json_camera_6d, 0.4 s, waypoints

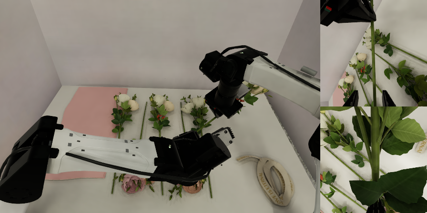R 200 29 718, 5 54 84, 62 64 -45, 4. L 100 97 633, 23 -27 94, 46 88 14, 31. Camera 691, 1 -75 -66
{"right": {"position": [0.200, 0.029, 0.718], "rotation": [0.782, -0.543, 0.306, 0.621, 0.641, -0.450], "gripper": 0.004}, "left": {"position": [0.100, 0.097, 0.633], "rotation": [0.859, -0.399, -0.322, 0.461, 0.876, 0.141], "gripper": 0.031}}

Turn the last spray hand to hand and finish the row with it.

{"right": {"position": [0.199, 0.027, 0.718], "rotation": [0.784, -0.540, 0.308, 0.620, 0.648, -0.442], "gripper": 0.000}, "left": {"position": [0.102, 0.099, 0.668], "rotation": [0.838, -0.413, -0.357, 0.486, 0.861, 0.146], "gripper": 0.032}}
